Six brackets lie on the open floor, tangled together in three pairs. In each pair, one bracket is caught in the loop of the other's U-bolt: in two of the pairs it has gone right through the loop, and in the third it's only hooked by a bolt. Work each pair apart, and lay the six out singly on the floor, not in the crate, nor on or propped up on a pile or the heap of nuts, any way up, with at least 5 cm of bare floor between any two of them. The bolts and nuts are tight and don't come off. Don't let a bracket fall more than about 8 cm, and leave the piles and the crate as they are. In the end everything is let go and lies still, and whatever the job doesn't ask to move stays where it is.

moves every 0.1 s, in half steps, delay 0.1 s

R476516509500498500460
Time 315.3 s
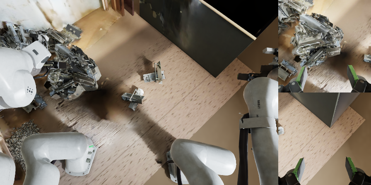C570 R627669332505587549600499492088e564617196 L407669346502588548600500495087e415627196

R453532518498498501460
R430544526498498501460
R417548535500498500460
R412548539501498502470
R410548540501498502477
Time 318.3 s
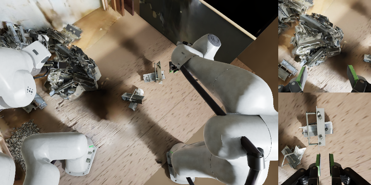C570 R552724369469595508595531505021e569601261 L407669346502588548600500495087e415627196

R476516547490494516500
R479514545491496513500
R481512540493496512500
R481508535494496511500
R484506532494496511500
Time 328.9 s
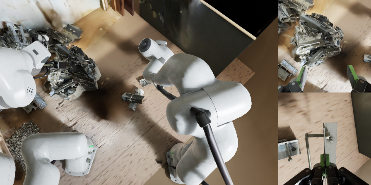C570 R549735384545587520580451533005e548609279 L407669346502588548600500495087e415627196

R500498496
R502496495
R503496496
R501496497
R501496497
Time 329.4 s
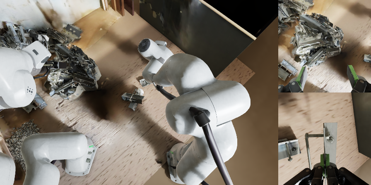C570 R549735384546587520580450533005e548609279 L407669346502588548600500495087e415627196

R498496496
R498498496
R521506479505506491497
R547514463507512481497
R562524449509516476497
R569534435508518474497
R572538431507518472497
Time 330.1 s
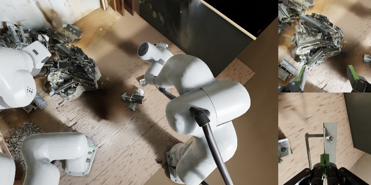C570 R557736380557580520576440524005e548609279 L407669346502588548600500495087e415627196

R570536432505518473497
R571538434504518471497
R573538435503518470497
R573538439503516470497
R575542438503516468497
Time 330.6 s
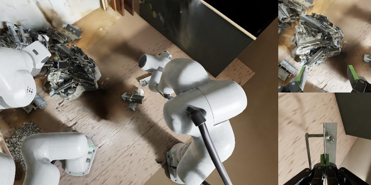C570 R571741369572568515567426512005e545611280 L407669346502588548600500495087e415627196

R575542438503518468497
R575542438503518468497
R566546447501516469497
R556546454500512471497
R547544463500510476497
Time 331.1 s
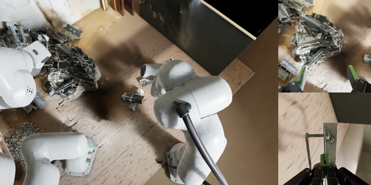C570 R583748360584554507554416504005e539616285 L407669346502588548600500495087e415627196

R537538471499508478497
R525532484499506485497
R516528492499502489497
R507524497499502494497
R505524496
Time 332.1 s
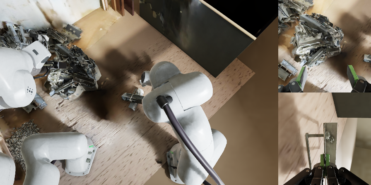C570 R587757357589546505546411502005e531624291 L407669346502588548600500495087e415627196

R506518493
R506516493
R505514491
R505514491
R507514490500504500526
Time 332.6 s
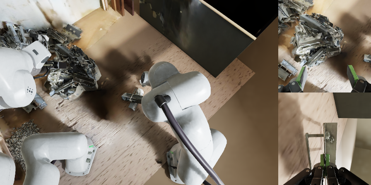C570 R587757357589546506546411503005e531625292 L407669346502588548600500495087e415627196

R505510491500504500526
R504506494500504500526
R498502496500502500511
R495502498
R495502498
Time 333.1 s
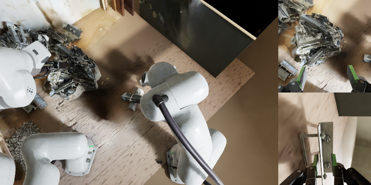C570 R588758356589546504546411501031e530626292 L407669346502588548600500495087e415627196

R496504497
hold
hold
hold
hold
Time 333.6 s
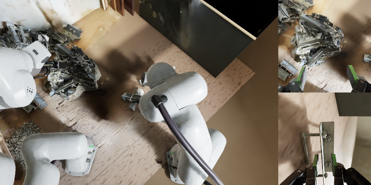C570 R587759356589546504546411502031e529626292 L407669346502588548600500495087e416627196

hold
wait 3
R484490499 L477518493496492497478
R466482498 L455536488493482494478
R448472498 L432554481488474493480
R450468497 L436552481489476492500
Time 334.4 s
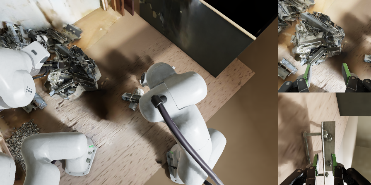C570 R585759356588547504547412502031e529625291 L403672345502589546600498500065e417626197

R459444493499498507500 L432556481488474493500
R473424489497498517500 L430558482489472492500
R481406483497500526500 L424562480487470491500
R491412476497500526500 L435552484490476493500
R505408464498500529540 L433554485490476493500
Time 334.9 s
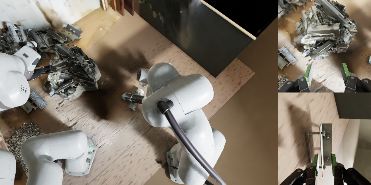C570 R579750358585553505553415503031e535618285 L391681342501592539598492516065e422623200

R518406458497500532540 L430556487492474493500
R527400459499500536540 L422562484490470493500
R526414466500498529540 L434554487493476494500
R531410468503496530528 L434556487493476494500
R534406469505496529514 L431558486493476494500
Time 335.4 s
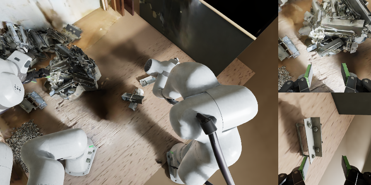C570 R581736354573568502568427503087e555606272 L380690339501594534595489530065e424618206

R539400471505494531500 L423564483492474493500
R535412475507494523500 L436554486493478494500
R538410473509494524500 L434556487493478494500
R541408470511496524500 L431558486493478494500
R545402468512496525500 L423562483493476494500
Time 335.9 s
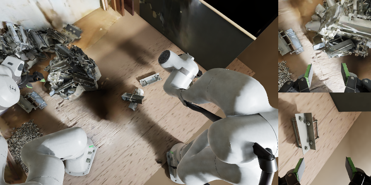C570 R586723351559580503580441503088e575601256 L368700337501595531589485542065e423612214

R542414472512496521500 L436552486494480496500
R545412468515498522500 L433554485492480497500
R547412465516498521500 L430554487492480497500
R550406461517498523500 L421558486494478496500
R543420464517498517500 L431548488494482496500
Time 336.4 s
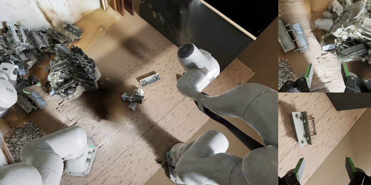C570 R592710348546589507589454500088e592605237 L358711334502596528583483554065e419607224

R547420458519500517500 L429552489494482496500
R551422454520500519500 L426554488494484496500
R558418449523502520500 L422560488496482495500
R549430455519502517500 L434550491496486497500
R553430453522502518500 L435552493498488496500
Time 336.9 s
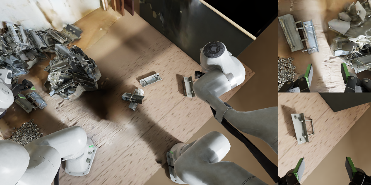C570 R601697343534593516594466496088e602614218 L345721330501597525575483564065e413603235

R555432452523500520500 L433554494498488496500
R563426451525502521500 L429560494500488496500
R554438455521502517500 L440550495500490496500
R555434457524502518500 L437554492498490496500
R556432458526500517500 L434554491498490496500
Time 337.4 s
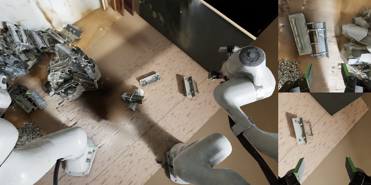C570 R610687339522594527598479493088e607626202 L335730327502597524569481570065e406601248

R561428460526500519500 L428558487499488498500
R554434464523500516500 L437550488500490500500
R552434469522500514500 L442546485498492501500
R547438473520500510500 L449538486498494501500
R542444476518502509500 L454530486498494501500
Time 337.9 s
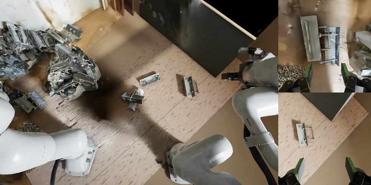C570 R619678335510591540599492493088e609638191 L324740324502597524563480575065e399601262

R540448477515502508500 L458524486
R535454477513502505500 L466520489500496500500
R531460477511502504500 L472516491
R527464478510502502500 L477514493
R527466477508502503500 L481512493500498500500
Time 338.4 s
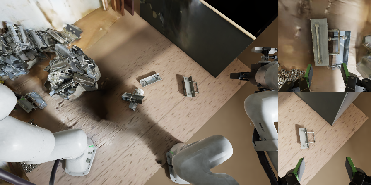C570 R623674335506589545600497493088e610643188 L319743321501597524561480577065e397603270

R527466477508502503500 L481510493
R527464477508502503500 L483510492
R525468477507504501500 L484508494
R520472477506504499500 L489504494
R516478477504504498500 L491502495
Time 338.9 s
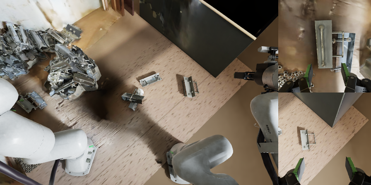C570 R625671334503588548600500494088e610645187 L317745321501597523560481578065e396604273

R514480478 L495500498
R514482478 L497498499
R514482478
R512482479
R507486481
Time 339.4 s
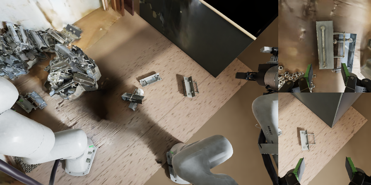C570 R627670332504587549600499493088e610646186 L316745320501597524560481578065e396604274

R501490488
R498496496
R496502502
R495506504
R495506504
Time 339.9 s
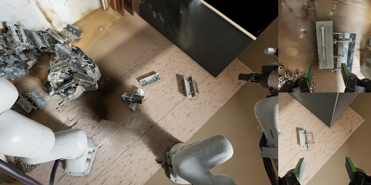C570 R627669331505587549600499492088e609647185 L317745320501597524560480577065e396604274

R495506504
R495506504
R497504504
R498504505
R500502504
R500502504
R500500504
R502500504
R502500504 L495528509
R502500504 L494554516502498499500
R502498504 L493556514
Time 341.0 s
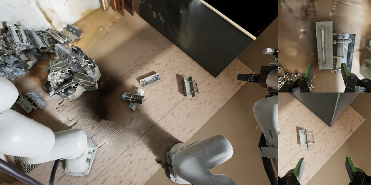C570 R627669331505587548600499493088e609647185 L317748322501596527559477577065e395605278

R502498504 L492566511494500501500
R502498504 L489562510494500501500
R502496504 L489550510
R502498504 L492544506
L493538503
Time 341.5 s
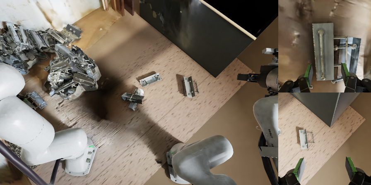C570 R627669331505587549600498493088e609647185 L316758324502597525559479578065e392610289

L495532503
L494526501
L496522500
L496520500
L496520502
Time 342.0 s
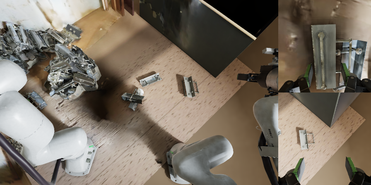C570 R627669331505587549600499492088e609647185 L316762325502597525559478578065e390613294

L496522500
L497518499
L496512495
L496506495
L496502495
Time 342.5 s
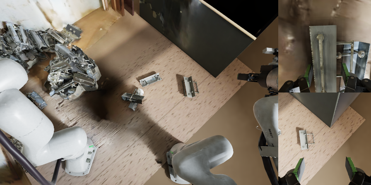C570 R627669332505587549600499492088e609646185 L316765326503597525559478578065e389615296

L497500495
L497502495
L499502494
L500500496
L502500495
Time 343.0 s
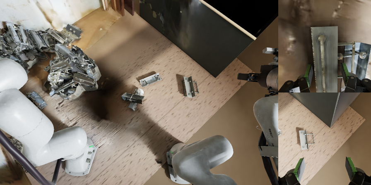C570 R627669332505587549600499492088e609646185 L315765326502597525559479578065e388615296

L503500496
L505500496
L505500497
L505500497
L505500497
hold
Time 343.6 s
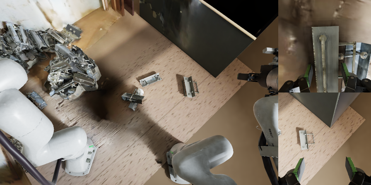C570 R627669332505587549600499492088e609646185 L315765326501597524559480578065e388615296

hold
hold
hold
hold
L501496502500500500460
L501496502500500500460
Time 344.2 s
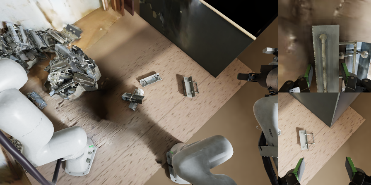C570 R627669332505587549600499492088e609646185 L316765325501597524559480578063e388615296

L501496502500500500460
L501496502500500500460
L501496502500500500460
L501496502500500500460
hold
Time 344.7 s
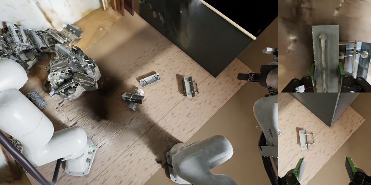C570 R627669332505587549600499492088e609646185 L316765325501597524559480578049e388615296

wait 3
L499490498
L496482497
L495474494
L495470494
L494454487
L495440485
L500428480
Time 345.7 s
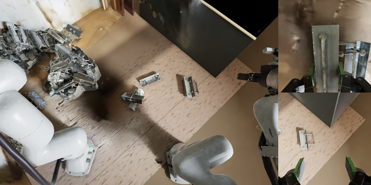C570 R627669332505587549600499492088e609646185 L314760324500597523561482578049e390612292

L506422480
L511440486505498496490
L512462492506498495490
L510480498505498496490
L506492499
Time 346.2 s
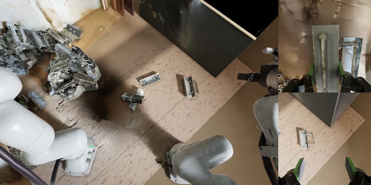C570 R627669332505587549600499492088e609646185 L315751321500597525560480578049e393607283

hold
L496496502
L496496500
L494496501
L493494503
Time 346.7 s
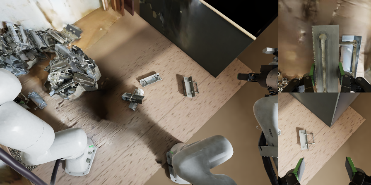C570 R627669332505587549600499492088e609646185 L315751321501597524560480578049e394607282

L494494505
L494496505
L495498504
hold
hold
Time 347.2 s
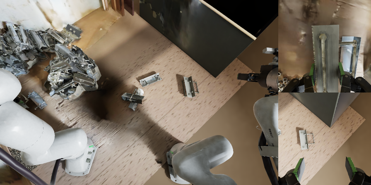C570 R627669332505587549600499492088e609646185 L314750321501597525559480578049e394607282

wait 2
L521502488499516498490
L542502476499530498490
L561500465502544499490
L575498458504552498490
L585496456505554497490
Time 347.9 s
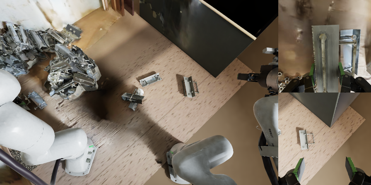C570 R627669332505587549600499492088e609646185 L319751318506597522571481568049e394606279

L588494457508556498490
L587492459508556498490
L587492459510556498490
L585492460510554498490
L582492459510554498490
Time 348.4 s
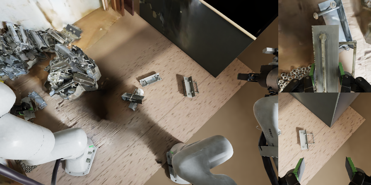C570 R627669332505587549600499492088e609646185 L333752311515597518589478540049e397603268

L582492459508554498490
L581492460508554498490
L581492462508554498490
L581492464510554498490
L581494464510554498490
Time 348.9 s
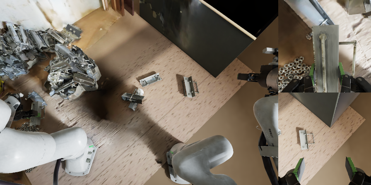C570 R627669332505587549600499492088e609646185 L347752302523597512597476509049e400601256

L580496467510554498490
L578504468508554498490
L576510469508552498490
L556508478506538499490
L542520485506532499490
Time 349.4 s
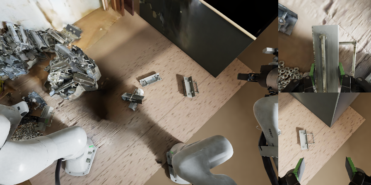C570 R627669332505587549600499492088e609646185 L360753296528596505594473477049e403601248

L528528489506528499490
L520534491504528500490
L513532494503520501490
L506536495501512502490
L500538496501506502490
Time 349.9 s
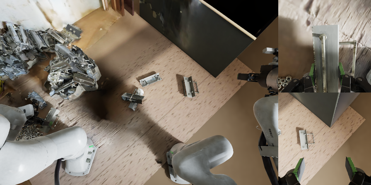C570 R627669332505587549600499492088e609646185 L364756295530595503590473465049e402601249

L497538495
L497538493
L494534492
L492532493
L492532493
